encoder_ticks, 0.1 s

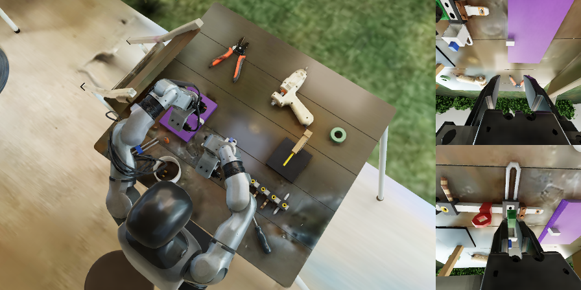R joints -113 -14 90 42 -4 -37 71, 307 52 66, 14 1 -99, -4 100 0, 12. L joints -132 54 -123 46 26 -71 -26, 374 189 149, 36 1 -93, -2 100 0, 41. Camera 51 -151 1237, 23 19 -96, 61 -79 -1
757,1892,3068,2525,1998,1630,2860,12,551,2658,653,2577,2347,1245,1748,41

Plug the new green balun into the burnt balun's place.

774,1920,3074,2577,2002,1638,2865,0,553,2656,649,2589,2353,1241,1747,40
